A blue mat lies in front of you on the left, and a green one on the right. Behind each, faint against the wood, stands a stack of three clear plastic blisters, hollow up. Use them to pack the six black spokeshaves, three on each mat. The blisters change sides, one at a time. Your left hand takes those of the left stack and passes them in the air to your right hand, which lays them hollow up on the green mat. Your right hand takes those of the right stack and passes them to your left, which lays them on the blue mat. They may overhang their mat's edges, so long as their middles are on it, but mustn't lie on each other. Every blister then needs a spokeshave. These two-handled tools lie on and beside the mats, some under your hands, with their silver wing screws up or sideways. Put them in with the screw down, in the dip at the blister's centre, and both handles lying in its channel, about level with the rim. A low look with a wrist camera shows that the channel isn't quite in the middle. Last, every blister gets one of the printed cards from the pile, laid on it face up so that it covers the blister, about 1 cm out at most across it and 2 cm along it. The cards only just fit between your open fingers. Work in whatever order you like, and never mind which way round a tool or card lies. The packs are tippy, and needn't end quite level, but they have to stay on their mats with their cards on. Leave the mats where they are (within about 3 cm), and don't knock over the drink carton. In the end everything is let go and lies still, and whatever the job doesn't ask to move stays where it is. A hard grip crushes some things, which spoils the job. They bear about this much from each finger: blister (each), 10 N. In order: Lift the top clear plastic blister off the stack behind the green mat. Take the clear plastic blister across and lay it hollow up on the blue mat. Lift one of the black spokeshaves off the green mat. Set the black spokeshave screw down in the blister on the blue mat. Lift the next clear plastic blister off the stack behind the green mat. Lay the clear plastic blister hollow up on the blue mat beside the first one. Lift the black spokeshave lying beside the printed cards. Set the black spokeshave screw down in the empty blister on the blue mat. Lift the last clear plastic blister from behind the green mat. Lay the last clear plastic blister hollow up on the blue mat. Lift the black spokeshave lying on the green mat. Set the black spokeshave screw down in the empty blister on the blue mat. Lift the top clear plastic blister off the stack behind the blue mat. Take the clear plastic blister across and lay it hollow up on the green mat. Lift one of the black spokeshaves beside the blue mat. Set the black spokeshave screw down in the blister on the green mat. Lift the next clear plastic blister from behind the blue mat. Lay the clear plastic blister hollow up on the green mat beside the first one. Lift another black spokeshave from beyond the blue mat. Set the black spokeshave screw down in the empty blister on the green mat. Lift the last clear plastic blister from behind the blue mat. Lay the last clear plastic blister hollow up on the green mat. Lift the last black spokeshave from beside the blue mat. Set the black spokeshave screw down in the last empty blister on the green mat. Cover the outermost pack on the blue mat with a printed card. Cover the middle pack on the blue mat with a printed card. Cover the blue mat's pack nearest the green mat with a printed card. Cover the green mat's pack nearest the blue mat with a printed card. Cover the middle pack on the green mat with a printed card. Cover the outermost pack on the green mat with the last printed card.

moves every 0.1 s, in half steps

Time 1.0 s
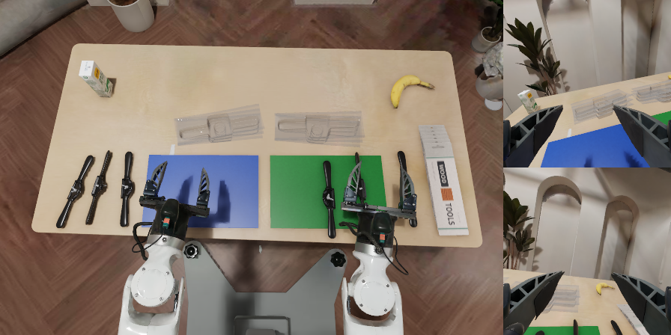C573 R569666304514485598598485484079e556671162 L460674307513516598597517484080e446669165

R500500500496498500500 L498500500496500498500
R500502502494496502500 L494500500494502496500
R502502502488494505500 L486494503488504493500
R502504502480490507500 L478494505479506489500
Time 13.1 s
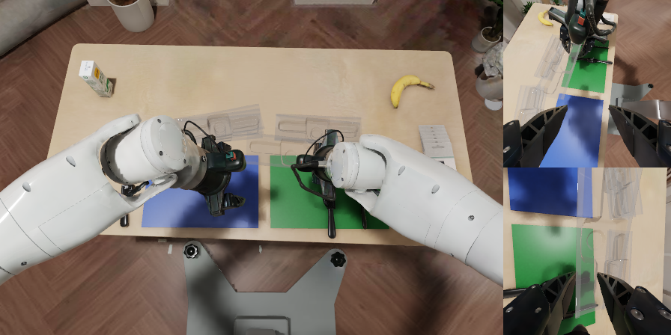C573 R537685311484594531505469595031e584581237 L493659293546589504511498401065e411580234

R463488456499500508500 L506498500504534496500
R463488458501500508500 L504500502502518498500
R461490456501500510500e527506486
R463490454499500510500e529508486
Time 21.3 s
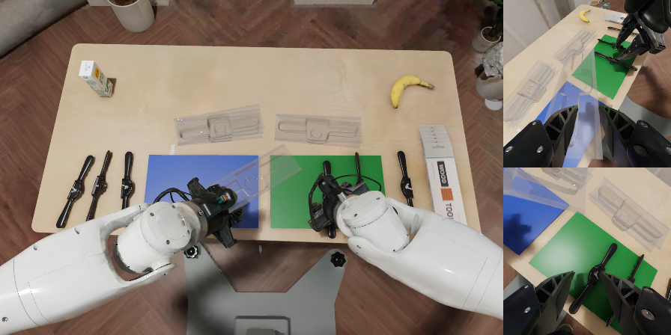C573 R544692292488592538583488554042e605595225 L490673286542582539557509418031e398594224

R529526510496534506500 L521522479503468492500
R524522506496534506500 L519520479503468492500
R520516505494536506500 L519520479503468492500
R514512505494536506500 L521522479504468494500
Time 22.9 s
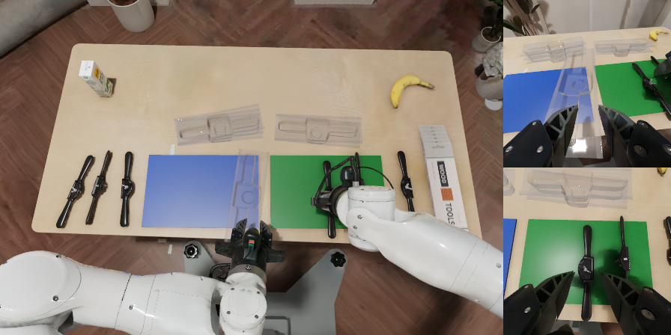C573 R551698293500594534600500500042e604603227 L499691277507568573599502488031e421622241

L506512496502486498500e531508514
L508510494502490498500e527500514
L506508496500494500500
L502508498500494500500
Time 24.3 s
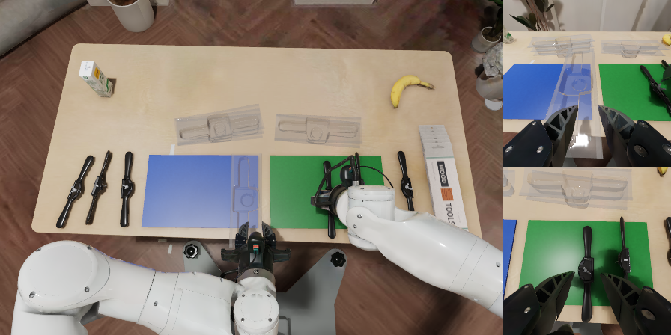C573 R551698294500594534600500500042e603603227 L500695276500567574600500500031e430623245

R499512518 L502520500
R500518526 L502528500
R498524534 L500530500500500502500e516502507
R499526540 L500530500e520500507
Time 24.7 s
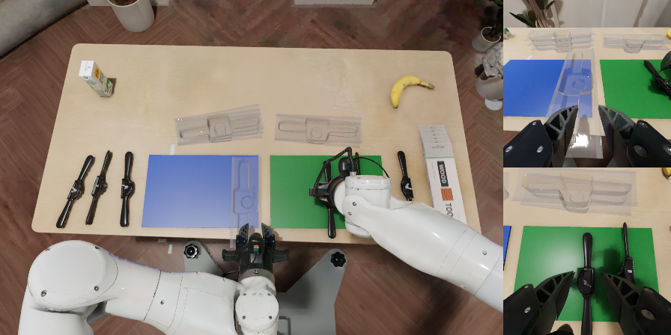C573 R551702300500594535600501500042e600605230 L500700276500567574600501500031e431624245

R498530536498498498500 L502520504
R500528528 L500514502
R501522516 L502510498
R501520508 L502508498
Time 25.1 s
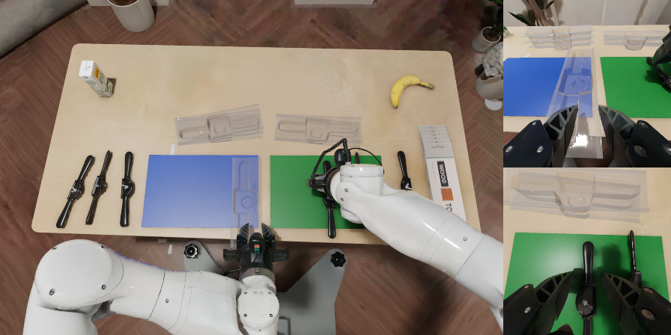C573 R550706306500594534600500500042e595608233 L500703277499567574600501500031e433625246

R500520506 L502508500e512490507
R502520504 L502506500e515486509
R502518500e498516498 L500504502
R502516498e500516498 L500508500
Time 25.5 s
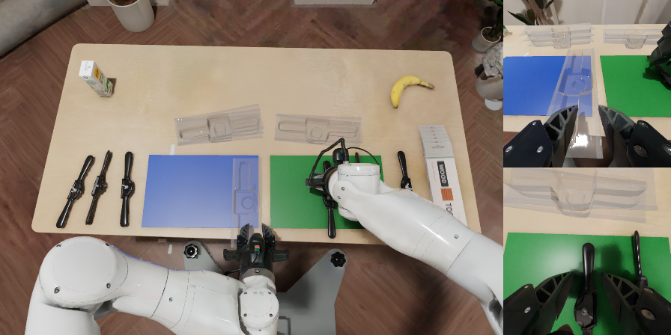C573 R550709307500594534600500501042e594610234 L500705277499567574600501500031e435623247

R500514498 L500506500
R502512500
R500510500 Le515484509
R500510500 Le517480513
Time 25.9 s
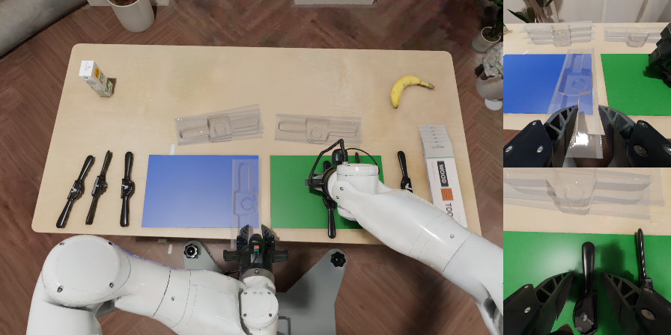C573 R550711308500594534600500501042e593611234 L500705276499567574600501500031e436623247

R500508500 L502496504
R502504500
hold
hold
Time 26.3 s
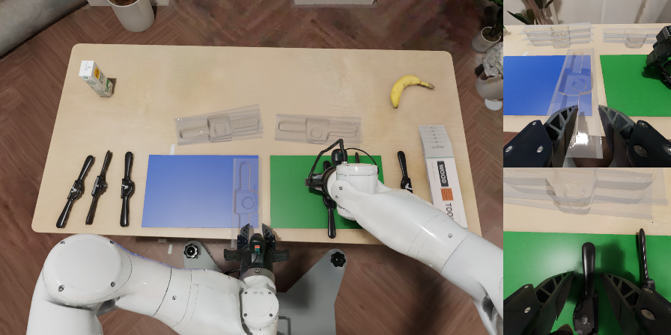C573 R550712308500594534600500500042e593612235 L500705277499567575600501500031e436622248

hold
hold
hold
hold
hold
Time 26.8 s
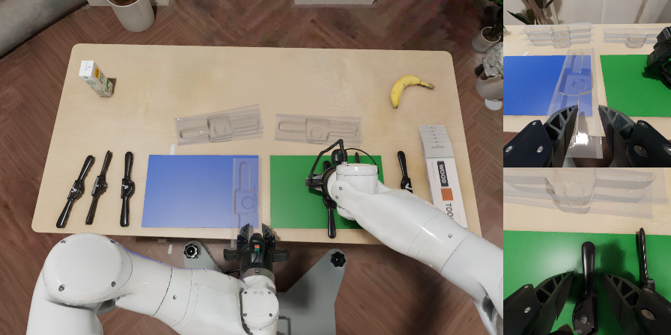C573 R550712308500594534600500501042e593612235 L500705277499567575600501500031e437621248

R500500498500500500460 L500500500500500500511
R500500500500500500460 L500500500500500500511
R500500500500500500473 L500500500500500500507
R500500500500500500477
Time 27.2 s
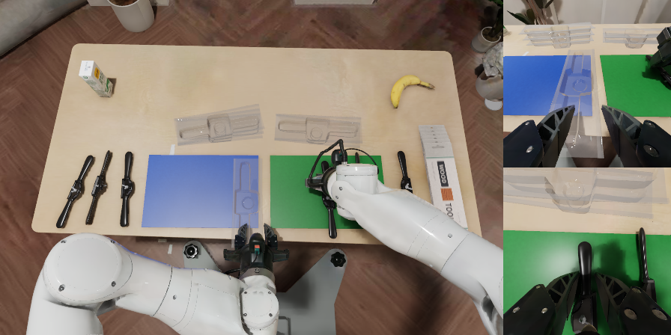C573 R550712308500594534600500501024e593612234 L500705277499567575600501500042e437621248

R500500500500500500477
R500500500500500500477
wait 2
L500494496
L500486494
R500490496 L501470490
R500478494 L501458490500502496500e495462508
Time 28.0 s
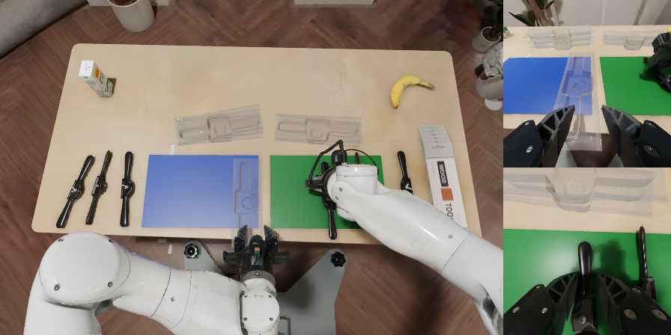C573 R550712307500594533600500501024e594611234 L500701275500567574600501500042e435619248

R499460492502500502490 L505456492497504486500e476456504
R498446494502500506490 L506456498497506480500
R492444497503500514490 L506464502494506472500
R488446501503500520490 L508472505492508466500
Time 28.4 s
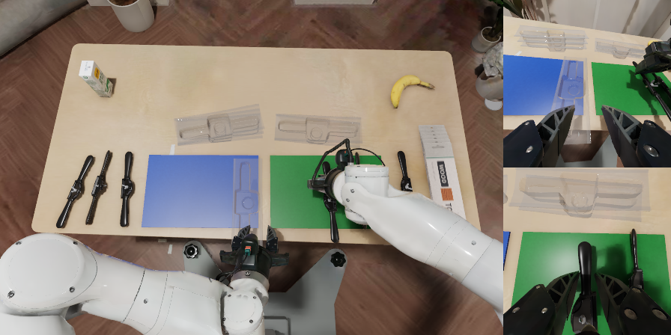C573 R549703304494594534600506501024e599608231 L503694274516568571598483494042e426612246

R482456503502502528490 L505476508490508467500
R480462507500502534490 L505476508490506467500
R480468507500502536490 L507476510492506464500
R482470507500502536490e528516470 L505478508492508464500
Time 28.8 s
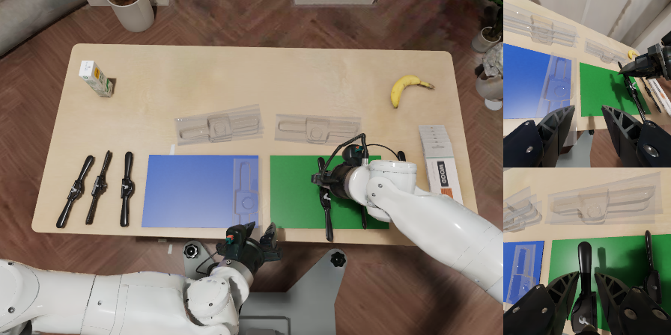C573 R544697305474590534596527501024e604607227 L505689276535567565592461491042e412611238

R482472505500502536490e524520472 L503480508490506467500
R484476505500504536490 L505480508490506467500
R484476503500502536490 L505478510492506464500
R482474505500502536490 L503480510492506466500
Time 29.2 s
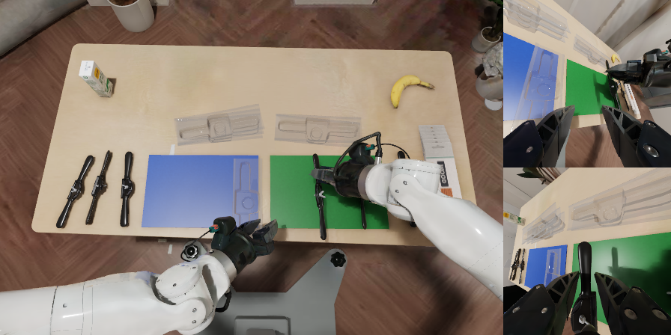C573 R538690305448579534584555501024e608610222 L508684277558558557575435489042e401611227

R482474505500502534490 L503482510492506466500
R482474505498502536490 L503482512490508467500e476514463
R482474505498502536490 L503482512490508467500
R484476507500504534490 L503482512492506466500
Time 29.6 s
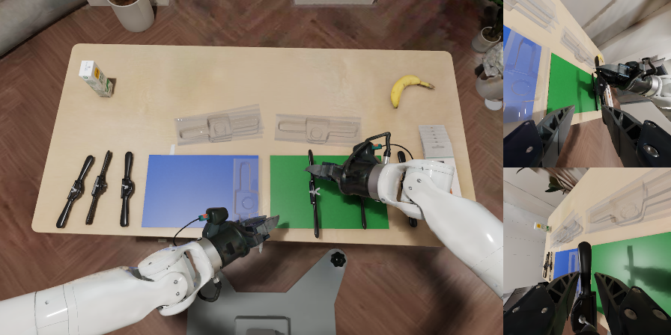C573 R534685306430562534567575501024e609613220 L510679278576544549555417489042e396613221

R480474505500502536490 L503484508490506467500
R480474505498502536490 L503484510490506467500
R480476505498502536490e494534496 L503482512492506466500
R476474504500500536490e490536499 L505484510490508467500
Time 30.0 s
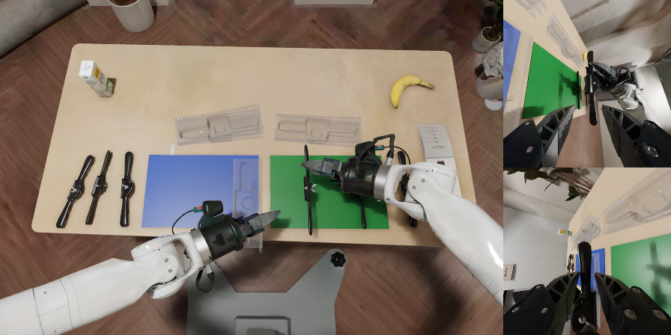C573 R530679307416542534545589500024e608618219 L512674280587525542531405493042e397616220

R476478504500502536490 L506484508490508467500
R476478504498502536490 L507484510492508466500
R474476504498500536490 L508484507490508467500
R474476504500500536490 L507484510490508467500e518536507
